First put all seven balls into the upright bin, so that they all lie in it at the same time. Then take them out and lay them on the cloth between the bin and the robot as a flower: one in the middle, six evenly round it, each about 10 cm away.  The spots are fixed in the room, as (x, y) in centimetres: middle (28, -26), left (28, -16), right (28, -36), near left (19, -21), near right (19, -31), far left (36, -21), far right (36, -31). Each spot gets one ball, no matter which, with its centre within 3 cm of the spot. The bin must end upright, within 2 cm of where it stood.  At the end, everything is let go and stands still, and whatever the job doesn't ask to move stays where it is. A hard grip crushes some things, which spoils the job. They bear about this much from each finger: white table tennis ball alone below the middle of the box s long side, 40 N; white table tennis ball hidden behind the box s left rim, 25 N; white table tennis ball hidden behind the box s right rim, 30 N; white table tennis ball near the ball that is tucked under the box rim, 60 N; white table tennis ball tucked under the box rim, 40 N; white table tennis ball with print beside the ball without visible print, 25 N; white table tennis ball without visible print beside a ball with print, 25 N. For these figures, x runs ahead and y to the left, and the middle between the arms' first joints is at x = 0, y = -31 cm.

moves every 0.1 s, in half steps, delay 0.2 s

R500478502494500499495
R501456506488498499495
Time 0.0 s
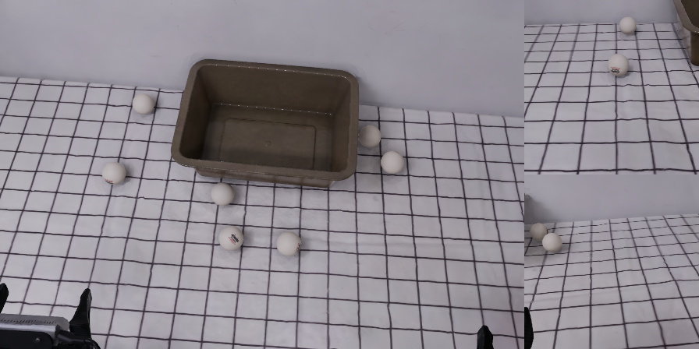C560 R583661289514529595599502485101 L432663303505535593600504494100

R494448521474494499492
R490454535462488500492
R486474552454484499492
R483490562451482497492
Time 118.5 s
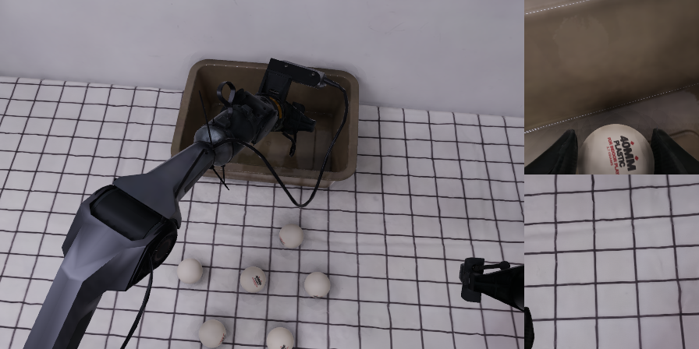C560 R583668311504587549600501490100 L512692397527575561592499461039

L504484504
L504484504
L502486504
L502490504
L502494502
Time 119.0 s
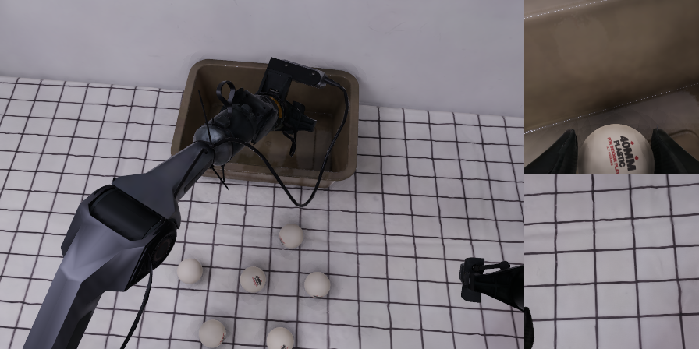C560 R583668311504587549600501490100 L512691397527575561592499461039

hold
hold
hold
hold
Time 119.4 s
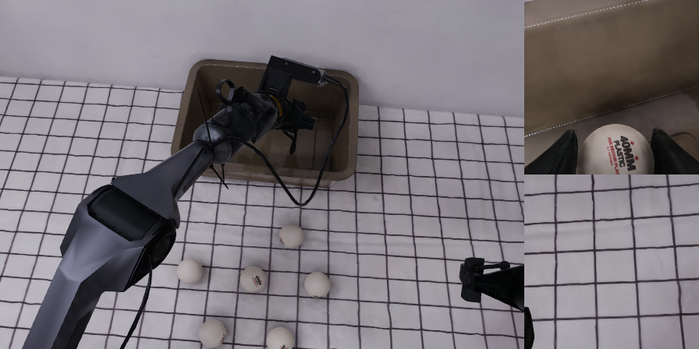C560 R583668311504587549600501490100 L513690397527574561592499461039

hold
L491478477496500504500
L485456455491500507500
L467424421485500512500
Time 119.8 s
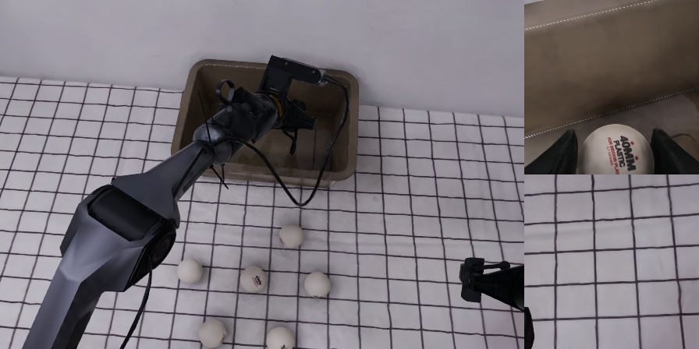C560 R583668311504587549600501490100 L513690397527574561592499461039

L454404396479500514500
L440410372474500517500
L434424358472500517500
L429466345466502522500
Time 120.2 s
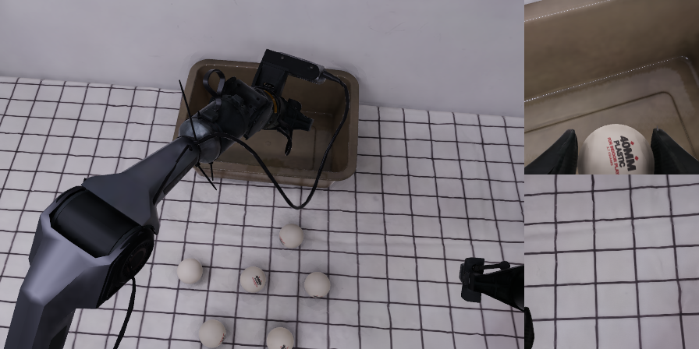C560 R583668311504587549600501490100 L508676385524579556592501460039

L426500337462504524500
L431552345459506527500
L436590354455508529500
L452616391459506527500
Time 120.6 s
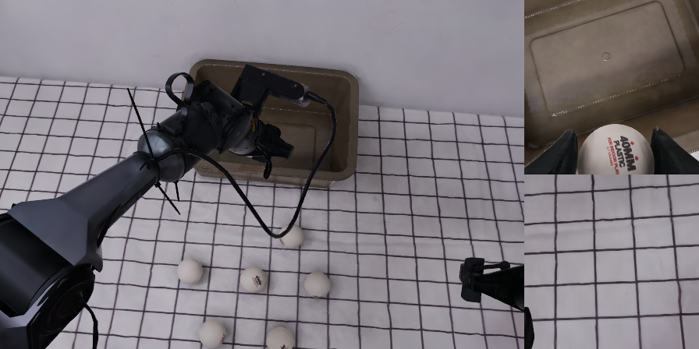C560 R583668311504587549600501490100 L498667360516589542591503459039

L463626422462504524500
L477614456472502519500
L485604475478502517500
L492580487485502512500
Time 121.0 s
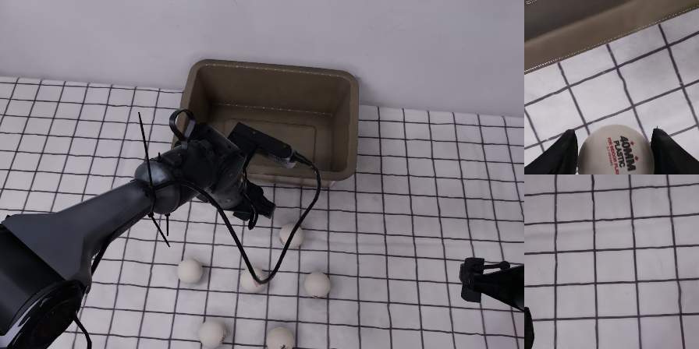C560 R583668311504587549600501490100 L490683343505597523589506455039

L495560492491500507500
L498540496492500505500
L496530496494500503500
L496520496494500503518
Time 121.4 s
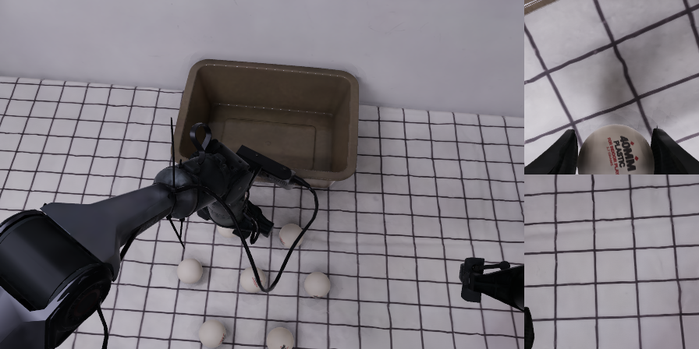C560 R583668311504587549600501490100 L489695341500599516588507454039

L498514498496500502518
L496512496496500502510
L496512496
L496510498
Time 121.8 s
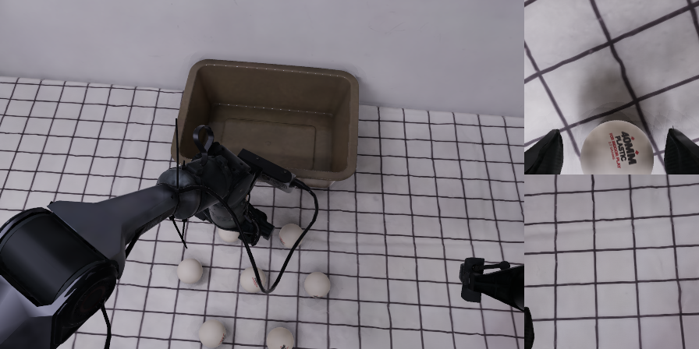C560 R583668311504587549600501490100 L489696341500599515588507453055

L496510498
L494490497500500500500
L493466495504500498500
L476432487507500493500
L459406478511500489500
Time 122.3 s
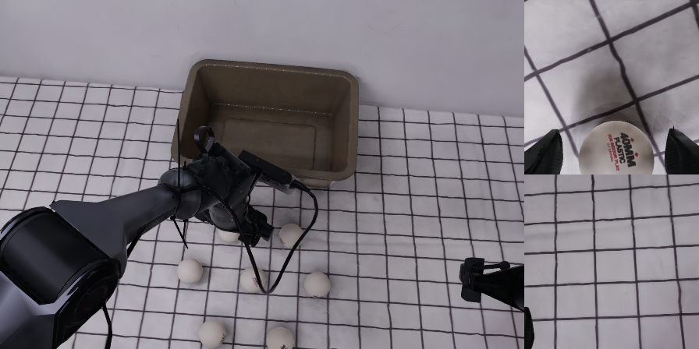C560 R583668311504587549600501490100 L489696341500599515588507453055

L424400470512496485540
L399404463514492482540
L381418461518486482529
L375428463524484481510
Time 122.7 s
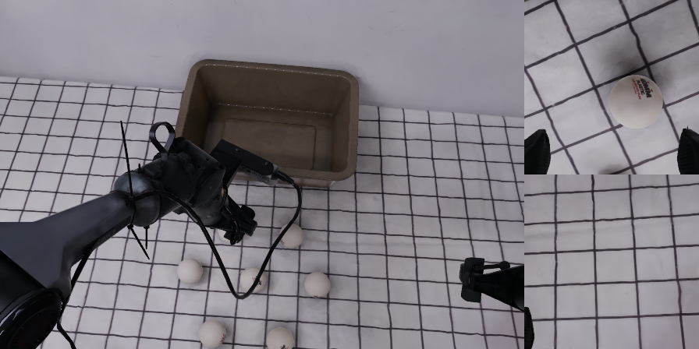C560 R583668311504587549600501490100 L482682337507598521589503454079

L369438466529478485500
L368446466533472486500
L378460469529470491500
L388472472527468493500
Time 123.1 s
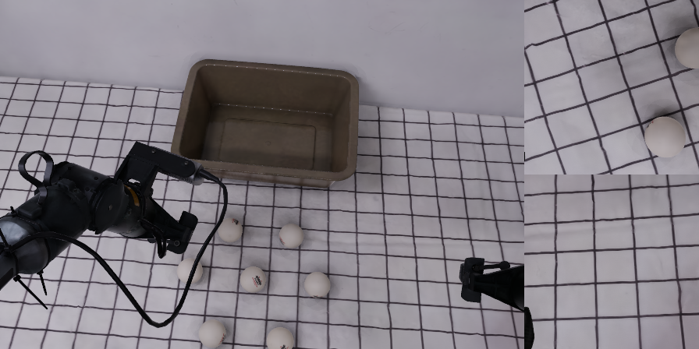C560 R583668311504587549600501490100 L458669330513592536594500466098

L422492483518476496500
L451510489508484499500
L475510497504492500500
L490504499
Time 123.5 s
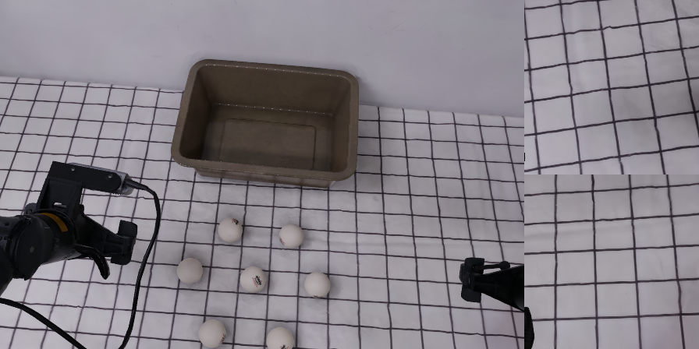C560 R583668311504587549600501490100 L444667326510588547598500480098

L494498501
L496498500
L498498500
hold
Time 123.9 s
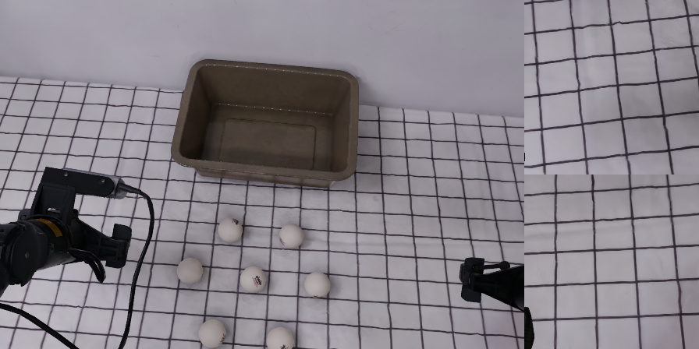C560 R583668311504587549600501490100 L442668325509587548598500481098

hold
hold
hold
hold
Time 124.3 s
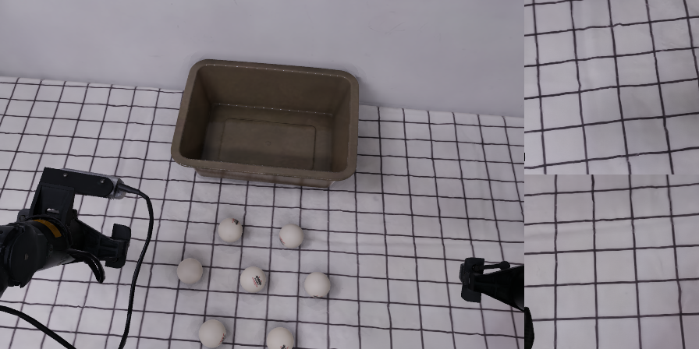C560 R583668311504587549600501490100 L442668325509587549598500481098

hold
hold
hold
hold
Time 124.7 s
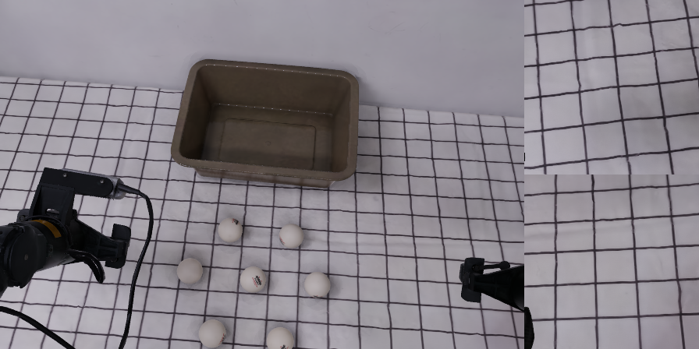C560 R583668311504587549600501490100 L442668325509587549598500481098

hold
hold
hold
hold
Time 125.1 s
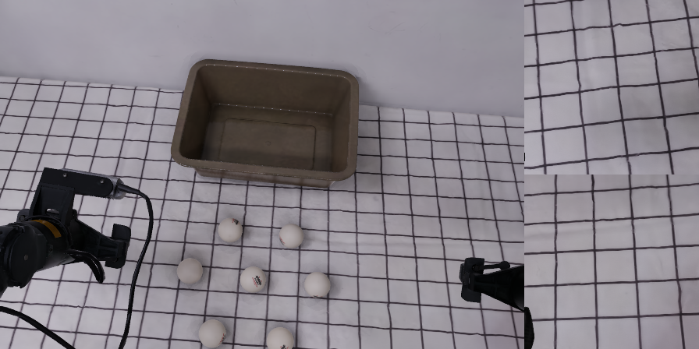C560 R583668311504587549600501490100 L442668325509587549598500481098

hold
hold
hold
hold
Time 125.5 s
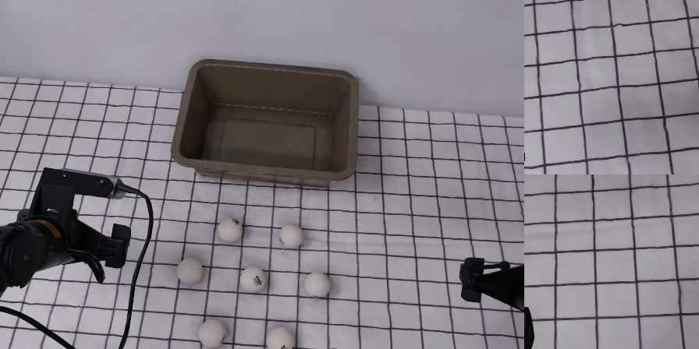C560 R583668311504587549600501490100 L442668325509587549598500482098

done
